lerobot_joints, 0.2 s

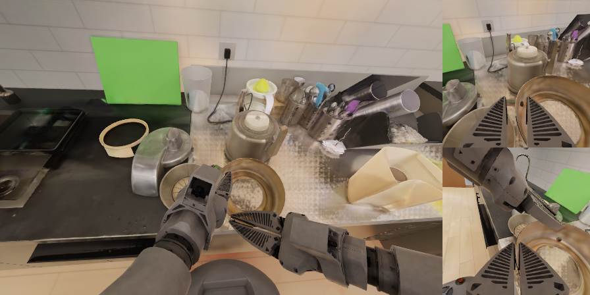R joints -82 -41 -9 -150 2 -38 33, 342 18 147, 45 71 -53, 88 -43 17, 8. L joints 72 32 15 -152 -35 56 23, 461 51 175, 80 -35 -50, -42 -90 -4, 39. Camera 230 94 563, 64 -11 -76, -8 -99 7
{"right_j1.pos": -81.9, "right_j2.pos": -41.0, "right_j3.pos": -9.3, "right_j4.pos": -149.6, "right_j5.pos": 1.8, "right_j6.pos": -38.4, "right_j7.pos": 33.1, "right_grip.pos": 6, "left_j1.pos": 72.0, "left_j2.pos": 32.4, "left_j3.pos": 14.6, "left_j4.pos": -151.5, "left_j5.pos": -35.4, "left_j6.pos": 55.9, "left_j7.pos": 22.8, "left_grip.pos": 33}

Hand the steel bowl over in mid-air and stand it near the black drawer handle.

{"right_j1.pos": -81.9, "right_j2.pos": -41.0, "right_j3.pos": -9.3, "right_j4.pos": -149.6, "right_j5.pos": 1.8, "right_j6.pos": -38.4, "right_j7.pos": 33.1, "right_grip.pos": 0, "left_j1.pos": 72.4, "left_j2.pos": 33.0, "left_j3.pos": 15.2, "left_j4.pos": -150.4, "left_j5.pos": -34.6, "left_j6.pos": 54.2, "left_j7.pos": 22.3, "left_grip.pos": 33}
